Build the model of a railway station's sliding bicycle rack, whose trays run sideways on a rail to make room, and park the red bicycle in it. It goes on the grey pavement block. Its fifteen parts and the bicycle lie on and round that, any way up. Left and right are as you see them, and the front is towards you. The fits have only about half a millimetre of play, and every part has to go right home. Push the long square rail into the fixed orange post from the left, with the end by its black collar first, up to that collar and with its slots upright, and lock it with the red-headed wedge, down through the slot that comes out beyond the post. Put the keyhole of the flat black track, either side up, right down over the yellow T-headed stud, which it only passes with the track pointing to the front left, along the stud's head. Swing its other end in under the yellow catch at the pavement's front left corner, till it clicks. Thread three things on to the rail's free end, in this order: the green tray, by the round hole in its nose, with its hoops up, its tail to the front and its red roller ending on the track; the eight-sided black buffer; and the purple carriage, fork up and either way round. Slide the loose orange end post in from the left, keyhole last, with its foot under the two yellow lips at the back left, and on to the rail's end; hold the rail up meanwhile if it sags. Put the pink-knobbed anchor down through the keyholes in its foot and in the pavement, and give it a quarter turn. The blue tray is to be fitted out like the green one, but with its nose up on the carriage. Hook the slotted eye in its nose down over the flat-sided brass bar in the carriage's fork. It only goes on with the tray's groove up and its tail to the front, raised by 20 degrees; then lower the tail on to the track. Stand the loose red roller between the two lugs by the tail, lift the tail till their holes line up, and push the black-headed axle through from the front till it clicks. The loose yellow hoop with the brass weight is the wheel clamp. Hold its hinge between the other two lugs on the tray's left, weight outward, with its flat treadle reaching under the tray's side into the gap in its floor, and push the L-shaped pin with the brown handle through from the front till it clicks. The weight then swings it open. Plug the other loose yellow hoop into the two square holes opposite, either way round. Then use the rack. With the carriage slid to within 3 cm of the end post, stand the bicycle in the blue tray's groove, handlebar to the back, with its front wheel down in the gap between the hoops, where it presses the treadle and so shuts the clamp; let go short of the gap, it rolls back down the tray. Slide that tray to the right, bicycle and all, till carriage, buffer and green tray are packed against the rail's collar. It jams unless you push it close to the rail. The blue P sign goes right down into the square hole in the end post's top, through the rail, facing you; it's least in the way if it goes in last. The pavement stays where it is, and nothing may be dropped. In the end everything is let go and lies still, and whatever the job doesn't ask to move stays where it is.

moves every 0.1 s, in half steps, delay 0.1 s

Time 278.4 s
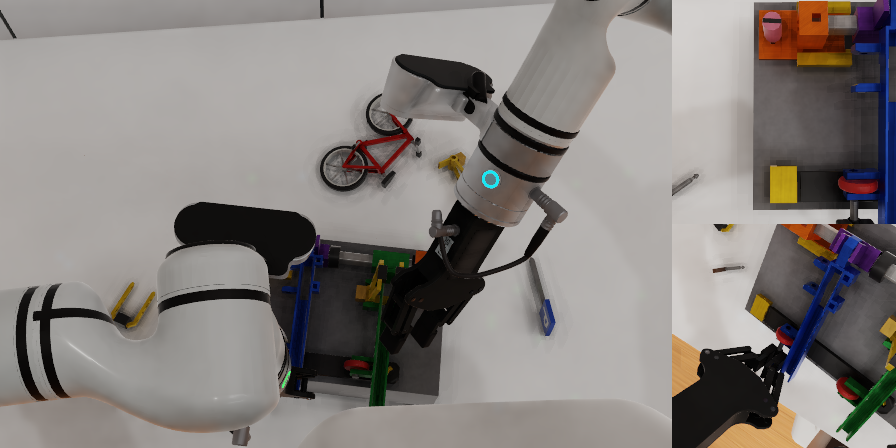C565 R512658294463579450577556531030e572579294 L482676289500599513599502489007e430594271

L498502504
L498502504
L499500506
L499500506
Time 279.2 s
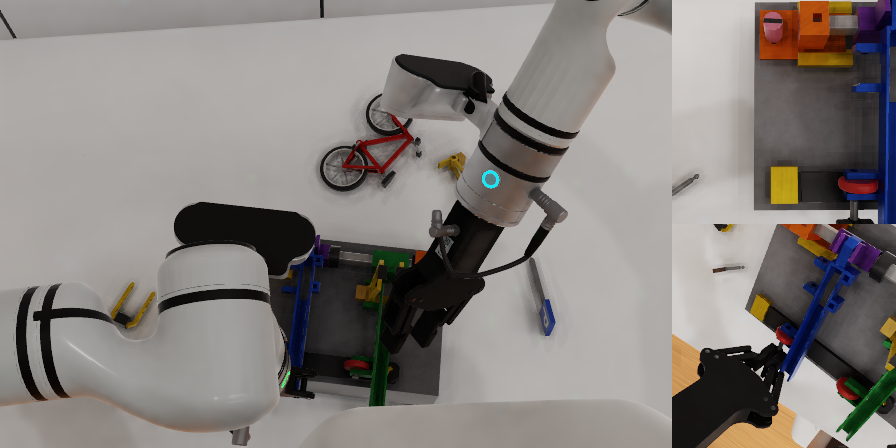C565 R512658294463579450577556531030e572579294 L482677289500599513599502489007e430594271

L501500506
L501498506
L501498506
L501498506
L501498506
L501500506
L501500506
L501498506
L501498506
L501498506
L500500502504502498493
L500502500
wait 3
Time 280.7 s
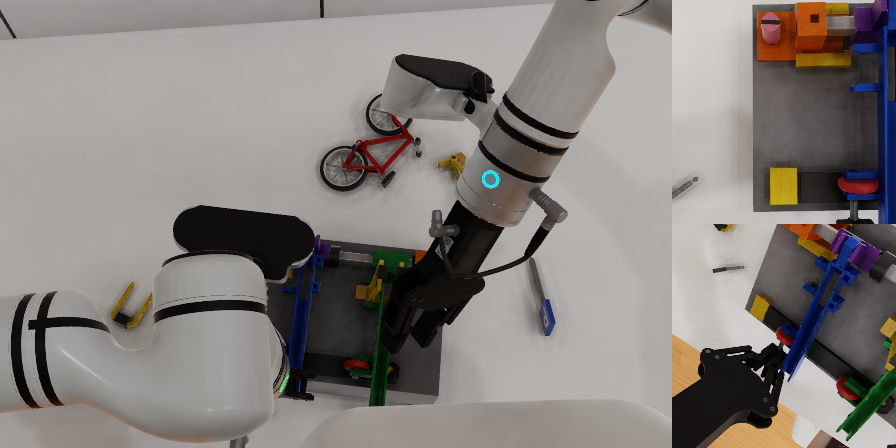C565 R512658294463579450577556531030e572579294 L482677289500599514599501488007e429594271

hold
L500500498
L500500496
L502500496
L502500496
hold
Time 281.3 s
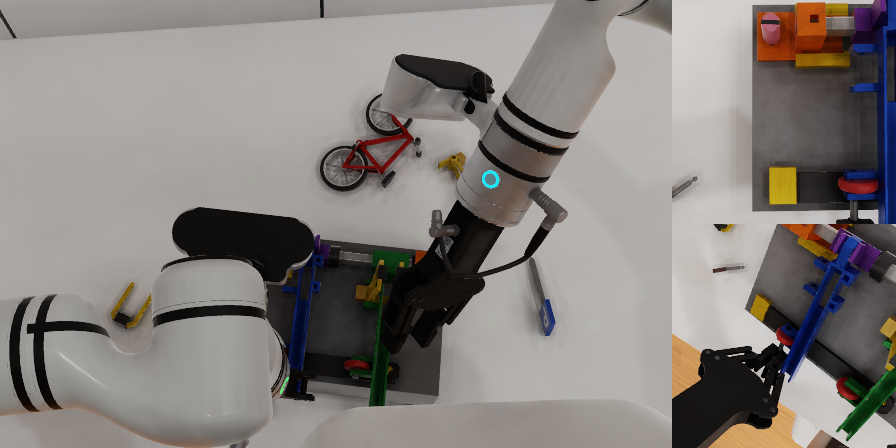C565 R512658294463579450577556531030e572579294 L482677289501599515599501489007e429594271

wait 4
L500500496
L501500494
L501500494
L499502494
L498502496
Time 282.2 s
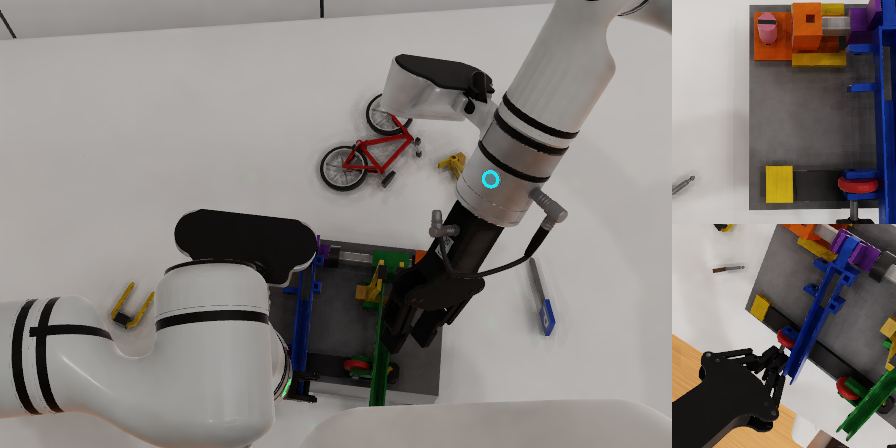C565 R512658294463579450577556531030e572579294 L482676288501599515599501488007e430595271

L498502496
L498502496
L498502496
L498502496
L498502496
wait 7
L502498500
L504498500500498500493
L504498500500496500493
L506498503
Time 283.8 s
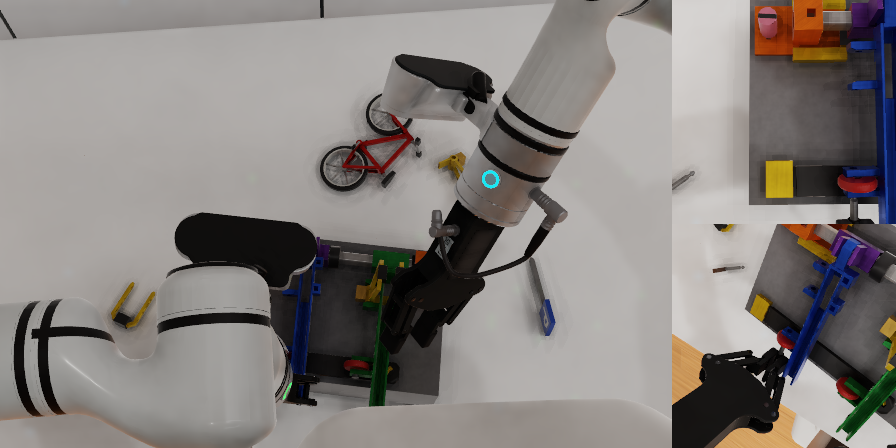C565 R512658294463579450577556531030e572579294 L482677287500599515599501489007e430595271

L504498502
L502498502
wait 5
R476508504500514500500
R449518505502528502500
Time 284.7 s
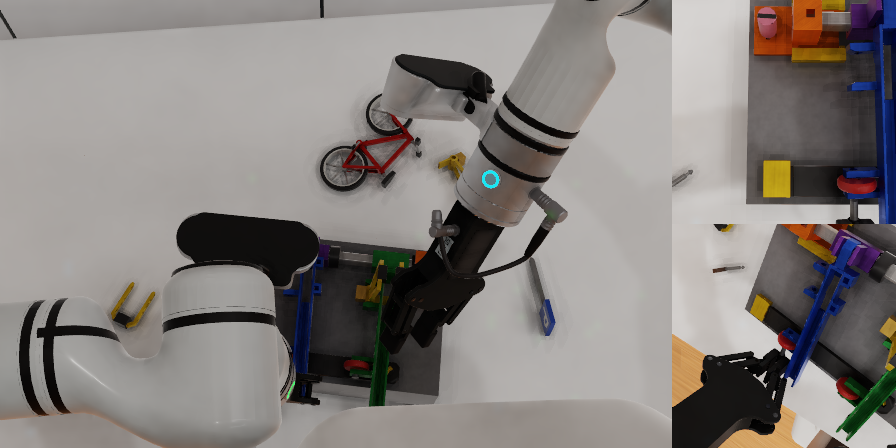C565 R510658294462579452579555528030e573581293 L483677288500599515599501490007e430595271

R439522504501532506470
R443522504501532508470
R441522506501534508483
R443520504499532508500
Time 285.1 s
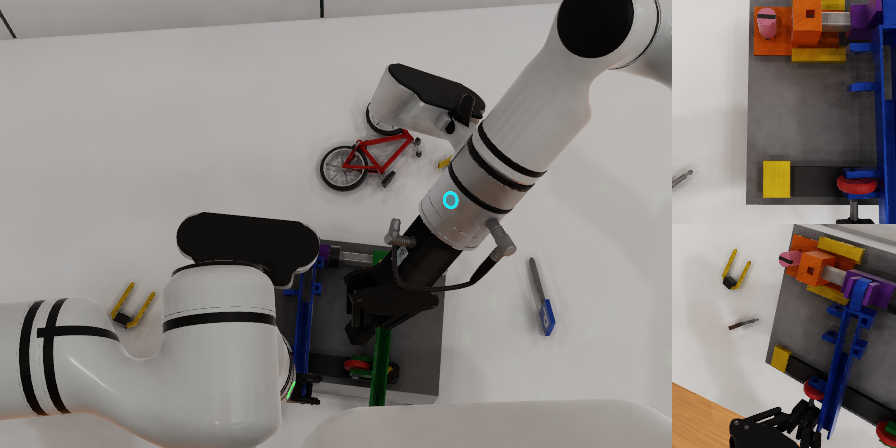C565 R498663296448577464581558508000e577585290 L483677288500599515599501490007e430595271

R466512500499518506500
R472512501500514504500
R468514503500516504500
R468514499497514506500
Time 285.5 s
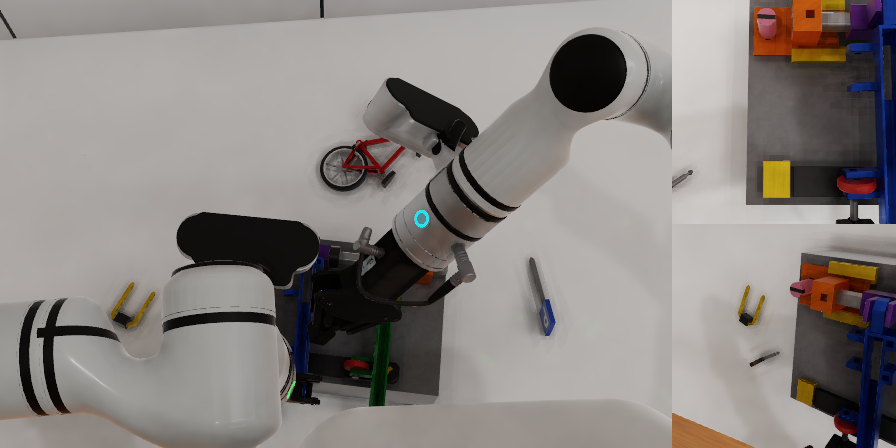C565 R491665297441575471579561498000e579589288 L483677288500599515599501490007e430595271

R484510498498508504500
R492510499
R492510497
R490512495
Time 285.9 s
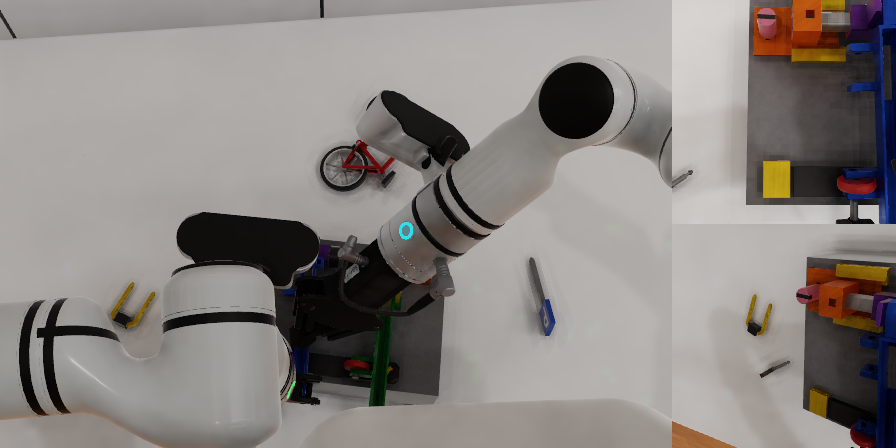C565 R487667296438574473578562493000e578592286 L483677288500599515599501490007e430595271

R490512497
R492510497
R490510497
R490512497
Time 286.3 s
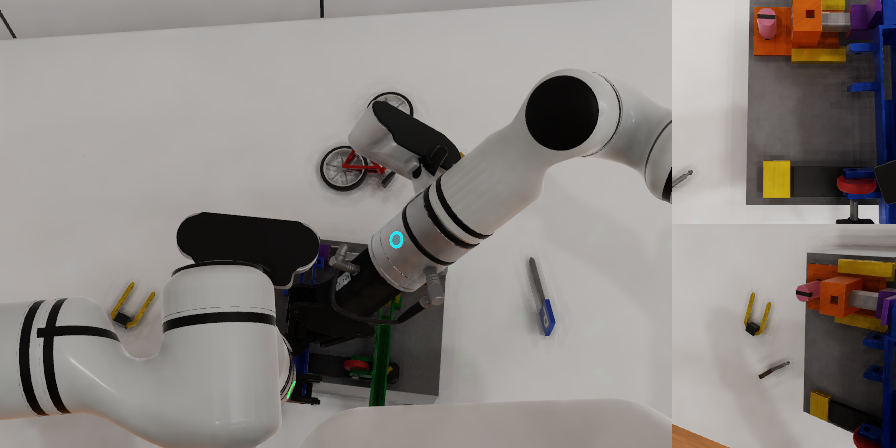C565 R486669295438574473578562493000e576593286 L483677288500599515599501490007e430595271

R490510497
R494506497
hold
hold
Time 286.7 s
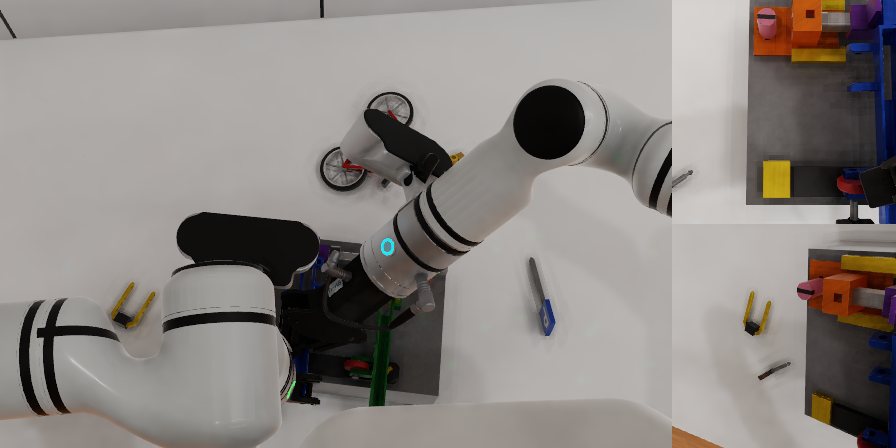C565 R484671295438574473578562493000e575594285 L483677288500599515599501490007e430595271

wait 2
R498502500
R496504500
R496504498
R496502498
hold
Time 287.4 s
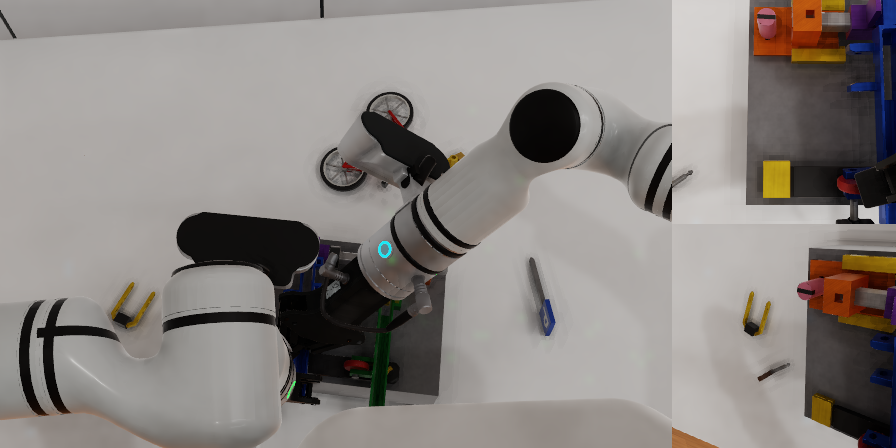C565 R484672295438574473578562493000e574594285 L483677288500599515599501490007e430595271

R498500500
R498500500
R496500500
hold
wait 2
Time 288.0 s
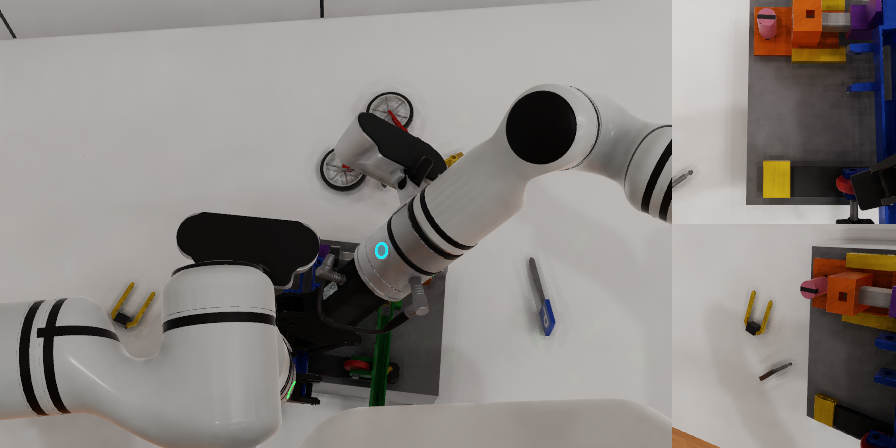C565 R483672295438574473578563493000e574594285 L483677288500599515599501490007e430595271

hold
hold
hold
R498500502
hold
R498500500
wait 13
R506494503 L502500502
R512486505 L502500504
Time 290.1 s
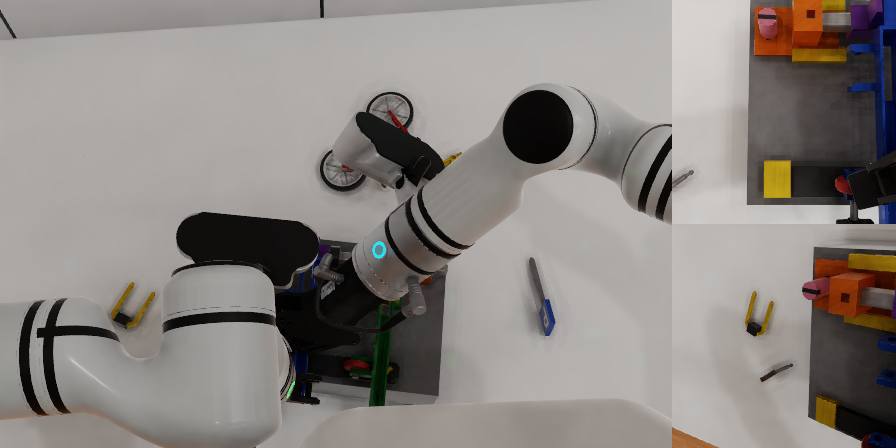C565 R483671295438574473578563494000e574593286 L483676288500599515599501490007e430595271

R523474506 L500500504
R527468507 L500500502
R526474505 L500500502
R522480504 L498500502
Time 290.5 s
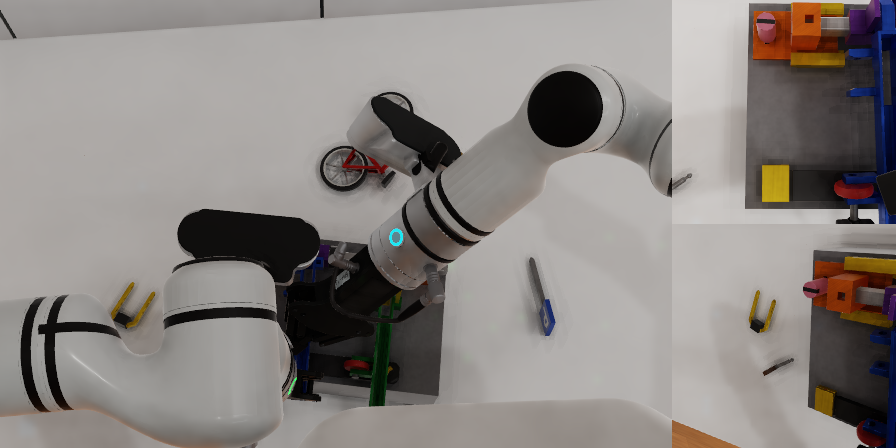C565 R487666296438574473578563494000e578591286 L483676288500599515600501490007e431595271

R520482502 L498500502
R516484502
R514488501
R514488501 L500500502
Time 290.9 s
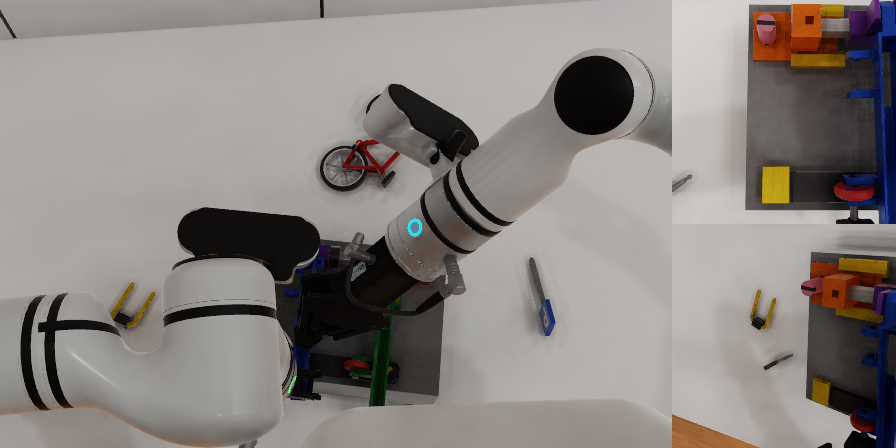C565 R489663296438574473578563494000e581590287 L483676289500599515599501490007e431595271

R514488501
R512488501
R508494501 L500500502
R506498501 L500500504
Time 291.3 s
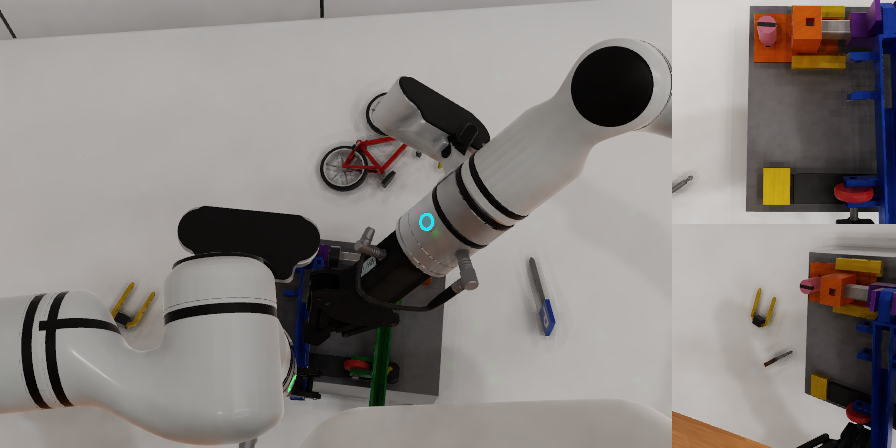C565 R491661296438574473578563494000e583589287 L483676289500599515599501490007e431594271

R504500500 L500498504
hold
hold
hold
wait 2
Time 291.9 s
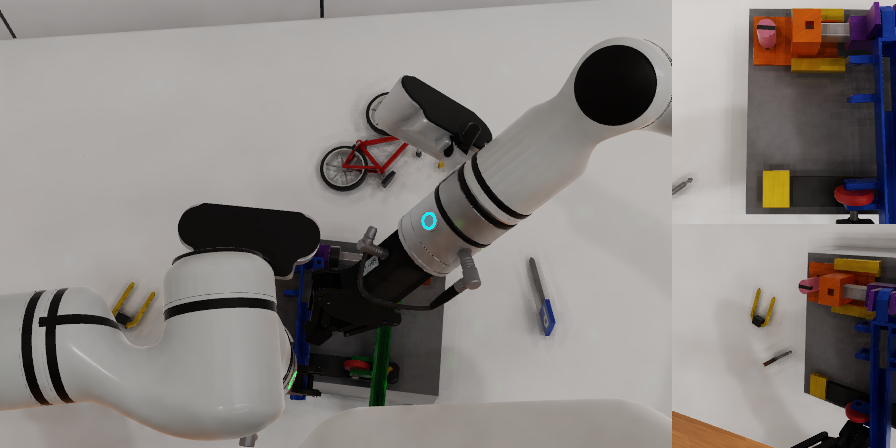C565 R491661296438574473578563494000e584588286 L483676289500599515599501490007e431594272

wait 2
R528486505 L500500504
R552476507 L499500506
R547480511 L499500506
R538482504 L500500504
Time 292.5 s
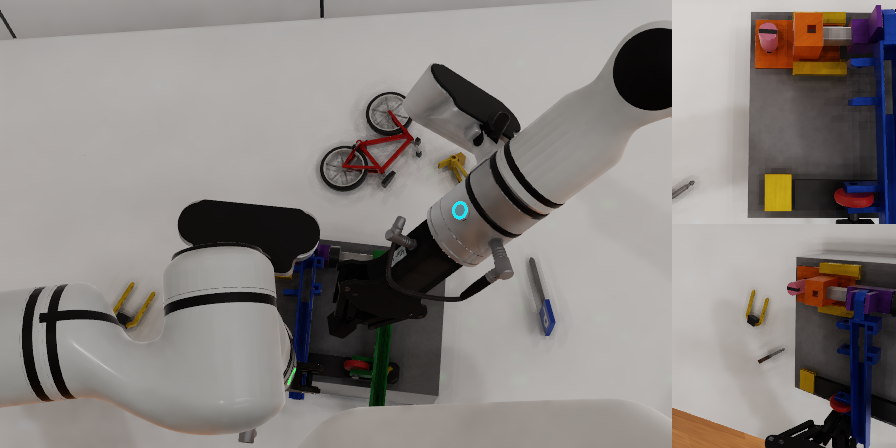C565 R499658297438574473578562493000e589586286 L483676290500599515599501490007e431594272

R532482501 L500500504
R532486503 L500500504502500500493
R526488503
R520490502 L500500502
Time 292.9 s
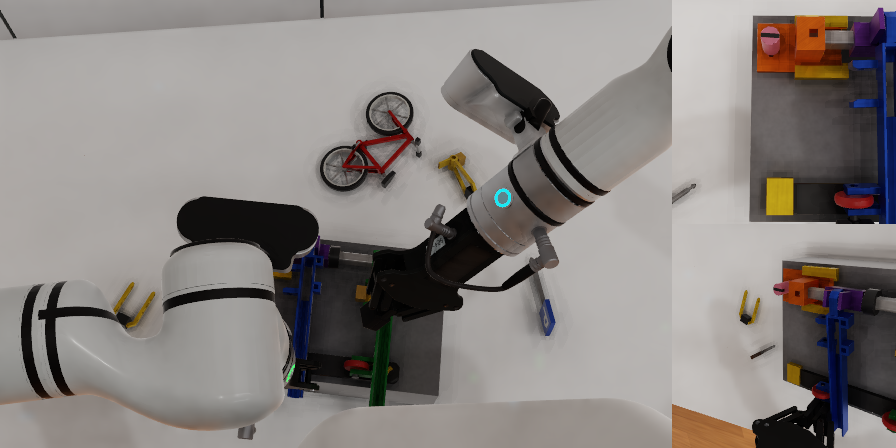C565 R505654297438574473578562493000e593584284 L483676291500599515599501490007e431594272

R514492501 L500500502
R506496499 L499498506
L499498510502502500493
L497498510
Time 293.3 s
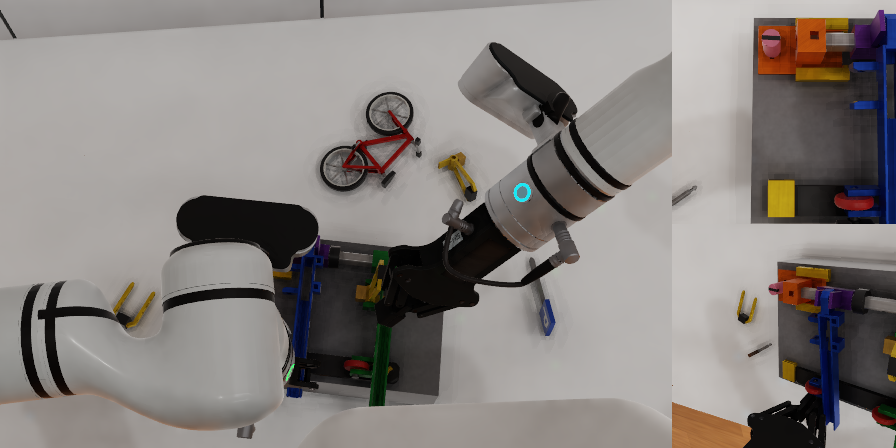C565 R506653297438574473578563493000e595583284 L482676291500599516599502489007e430594272

L497500510
L499500506
L502498504
L502498500
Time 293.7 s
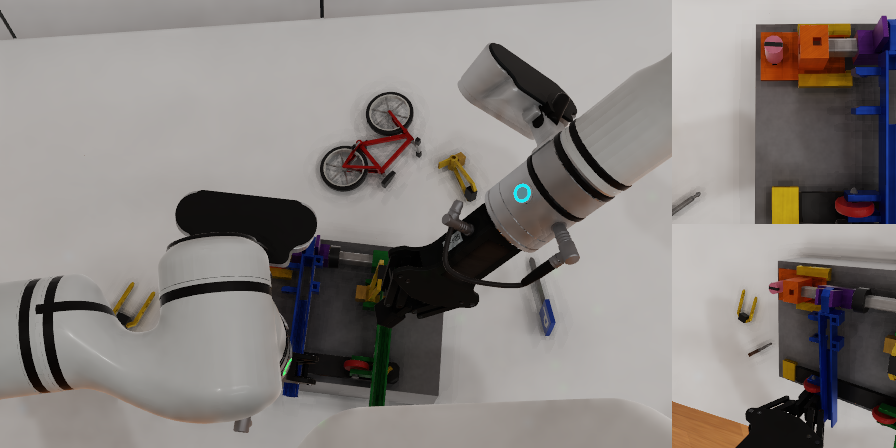C565 R506653297438574473578563494000e595584284 L482676292500599516599502489007e430593272

L500500498
L498500496
L499502494
L499502494
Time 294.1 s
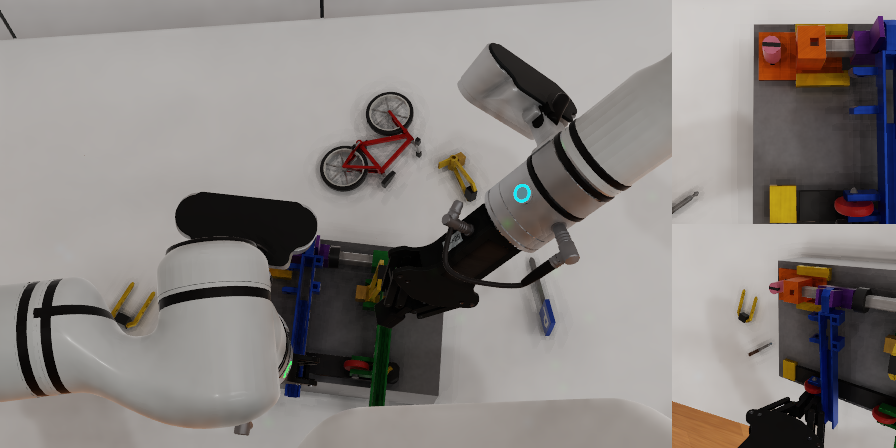C565 R506653297438574473578563494000e595584284 L482676292500599516599502489007e430593272

L498502496
hold
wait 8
R509472509510502501500 L500500500502500500514
R516444516518502504500 L500500500502500500506
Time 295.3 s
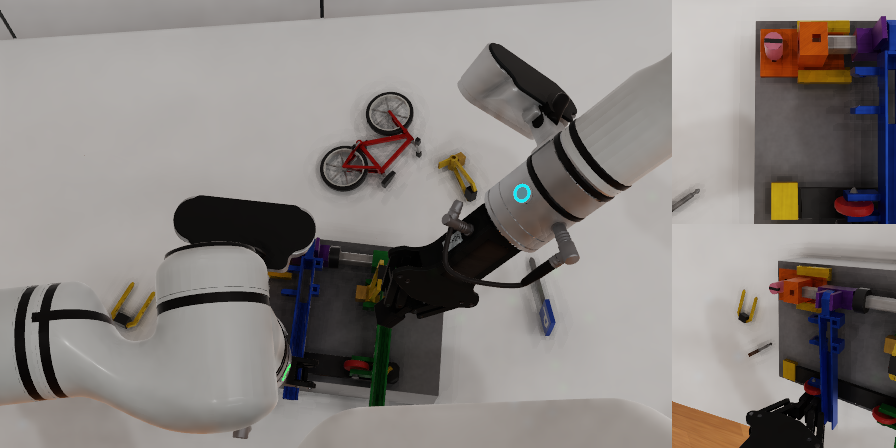C565 R507652298438574474578563494000e596583283 L482676291500599516599502489008e430594272

R520436522522502504500
R528454525528502505500 L501470494
R533466530534502505500 L501440490
R524482519520502502500 L500454500
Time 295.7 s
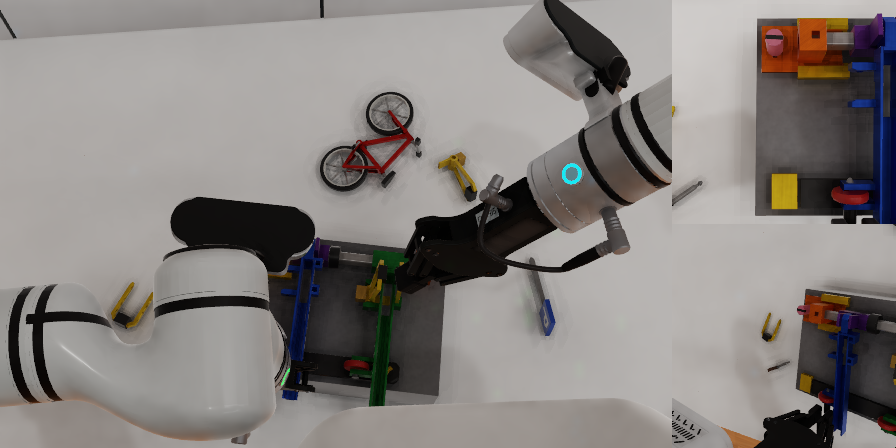C565 R512641303435575490575566506000e606577278 L482670289500599516599502489013e428593272

R524496521522502502514 L500474504499504486500
R529502529532502503507 L500478502497504472500
R539510532536502502515 L493484507495502467500
R537516532536502502510 L491494507496502465500
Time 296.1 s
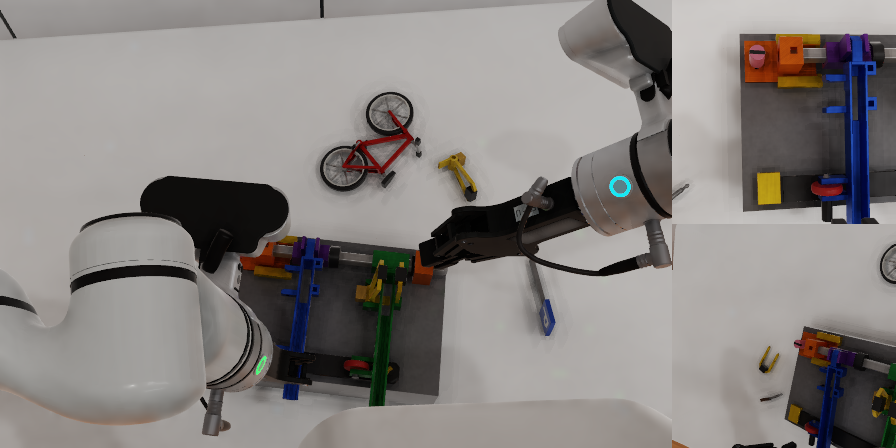C565 R517641308434575506574564520010e614577270 L484666290517598514598485484013e419590267

R537522530536504502508 L491498507496500463500
R535526530536504500500 L490500503496500465500
R535528530536504498500 L491500505496500465500
R533528528534504498500 L491498505494500465500
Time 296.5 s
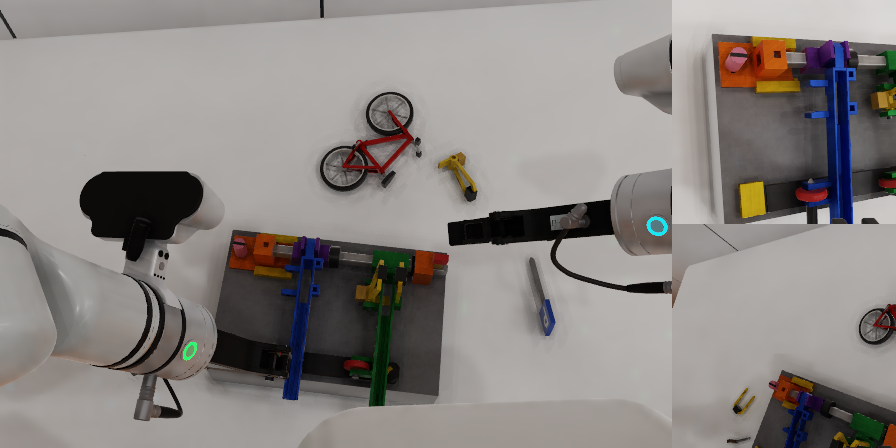C565 R524645315434571525575557533017e619580259 L484665290540591510591462481013e406590255

R533532528534506498500 L491498507494500465500
R533534530535506496500 L493500507494500465500
R533538528535506496500 L493500507492498465500
R533540530535506496500 L495498506492500465500
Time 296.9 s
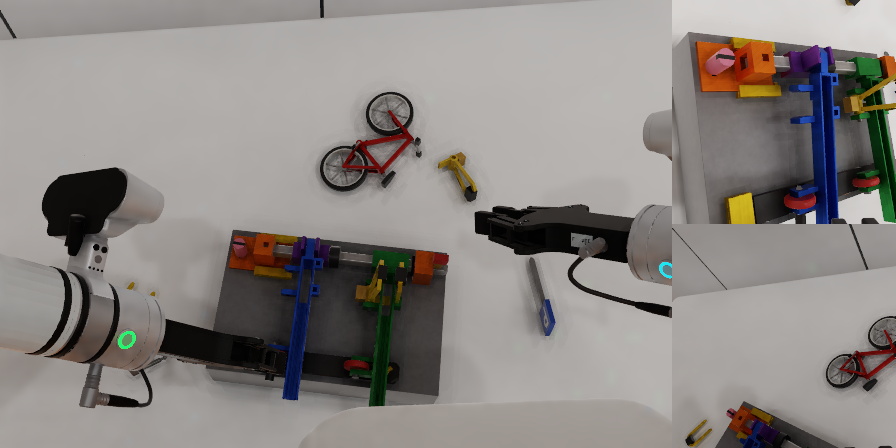C565 R531652321437563546578544545017e620586247 L484664291563578505577440478013e401593245

R533552528531508493500 L500498502494502465500
R531556527529508493500 L502498502493500467500
R518542516519504496500 L502500502492500479500
R516544516517504496500 L502500502494500481500
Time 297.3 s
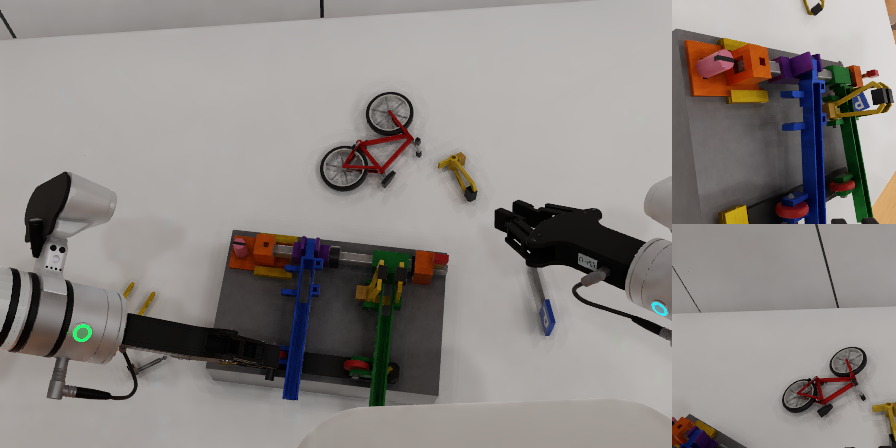C565 R539663326443554562582529550017e617594239 L483664292580561501559422480013e405598243

R518552522521504494500 L504496502496504478500
R516560516519504494500 L502498502494502477500
R507534513512502497500 L504496502497502486500
R501528508506502499500 L504498500
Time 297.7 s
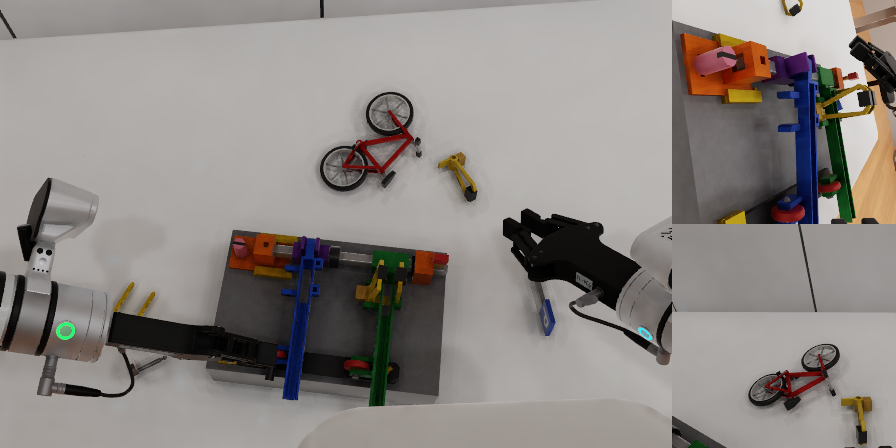C565 R542673329447549569584519551017e613599240 L483663292587549498548414480013e409601245

R501528510506502499500
R502532504e486512523
R499524506504500500500e488508523
R501516508506500499500
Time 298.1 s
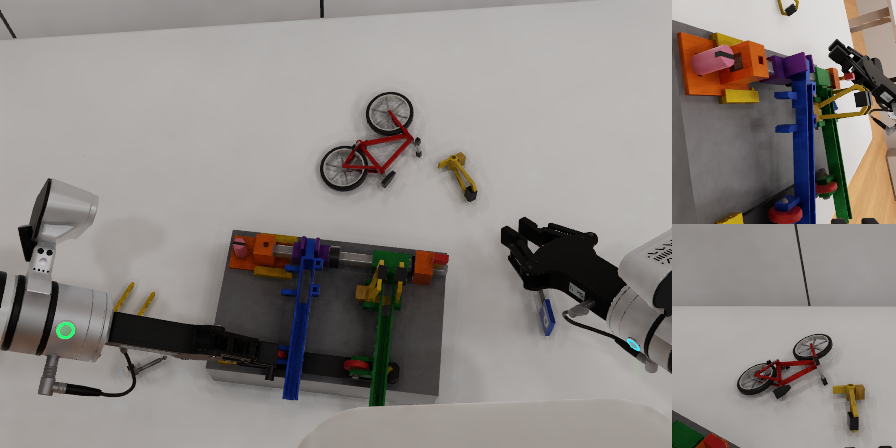C565 R543678330448547571585517550017e611601242 L483663293587548498547414480013e409601246

R497514506
R498514504
R497512506502500500500
R497512506504500498500
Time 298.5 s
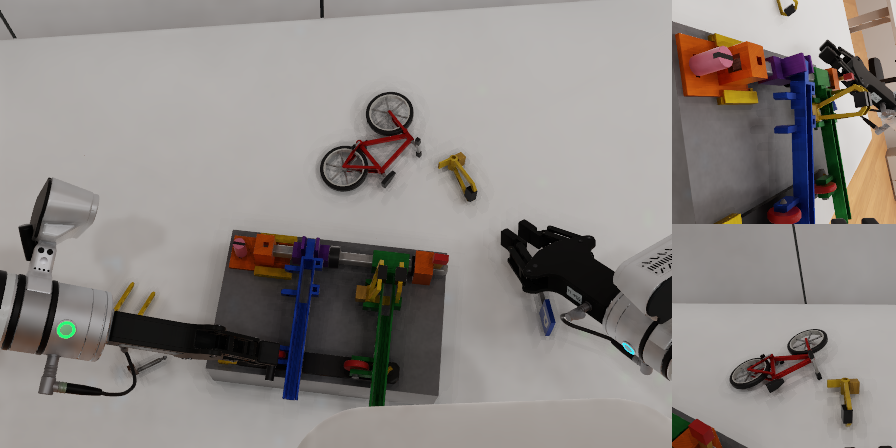C565 R544682331449546572585515551017e609602244 L484663293587548498547414480013e409601246

R498512504
R496508502
R496500504
R496498504
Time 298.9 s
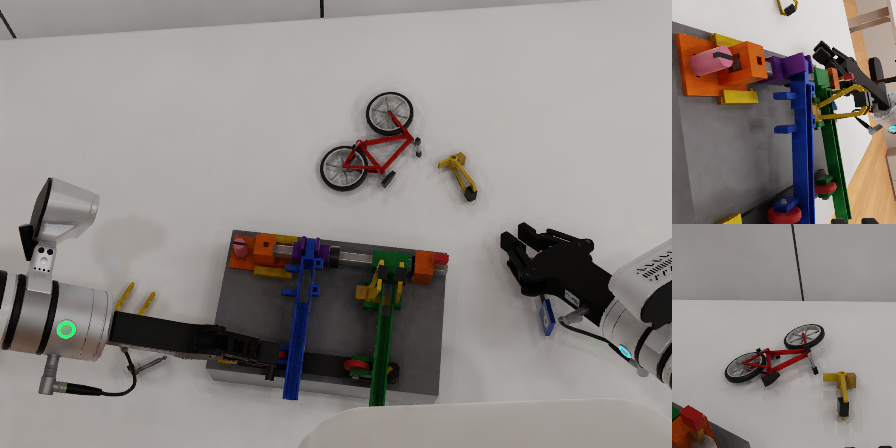C565 R544684331449545573585514551017e607604245 L484663293587548498547414480013e409601246

R496498502
R498498502
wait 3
R483504526
R471508545500502500500
R469504543
R477508532
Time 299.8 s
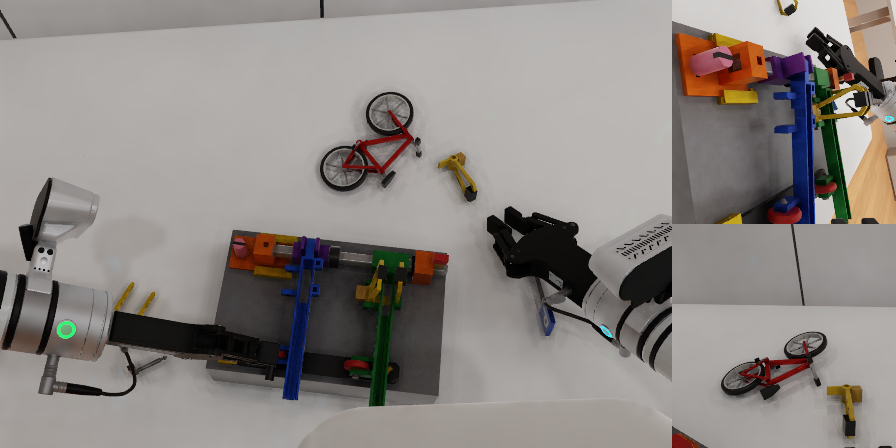C565 R540684338449545574585514550017e603606250 L484663293587548498547414480013e409601246

R481510528
R481508524
R486506517
R490506515
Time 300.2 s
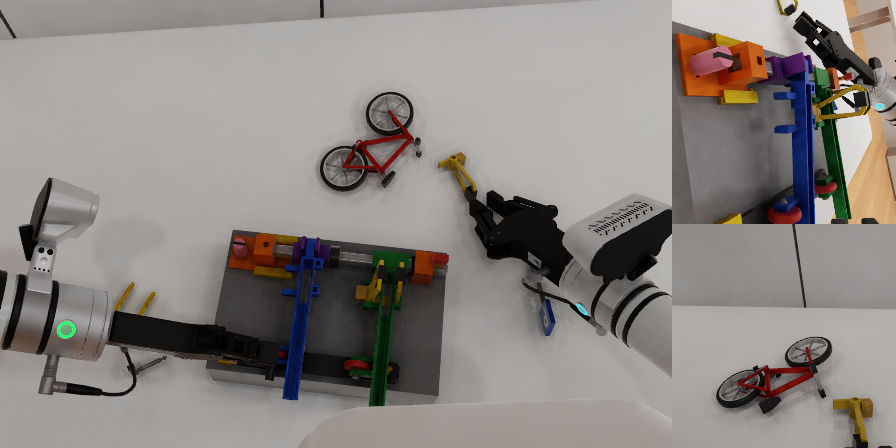C565 R537686343449545574585514550017e599607254 L484663293587548498547414480013e409601246

R491506513
R489506511
R491506509
R493504509
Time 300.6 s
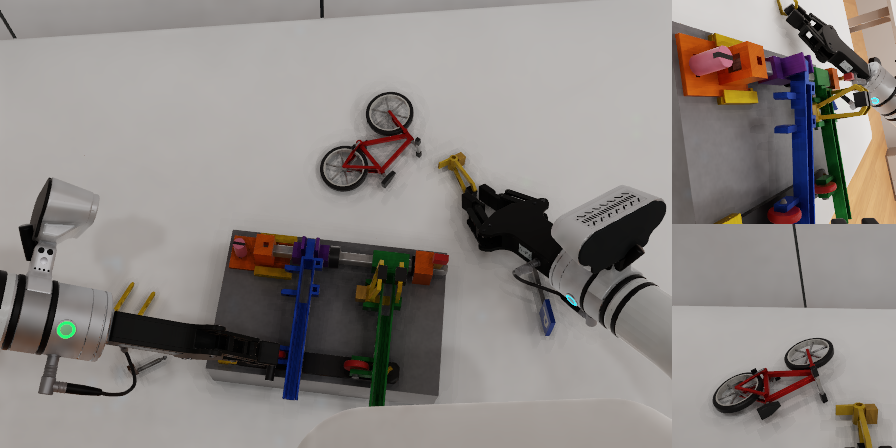C565 R535688345450545574585514550017e596608257 L484663293587548498547414480013e409601246

R493504507500500500495
R493504507500500500495
R496502504500500500484
R498498502500500500487
